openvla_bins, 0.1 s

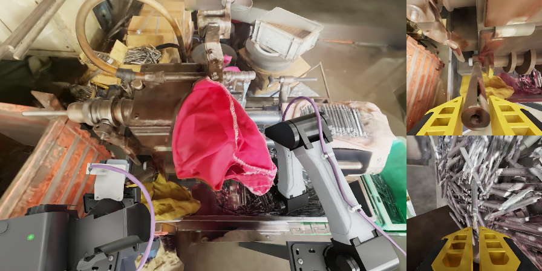R 205 142 786, -27 -22 94, 32 90 30, 4. L -185 127 452, -2 -24 97, 100 5 3, 26. Camera 539, -1 -48 -88

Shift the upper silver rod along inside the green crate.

129 128 128 130 130 124 0 128 128 128 128 128 128 0
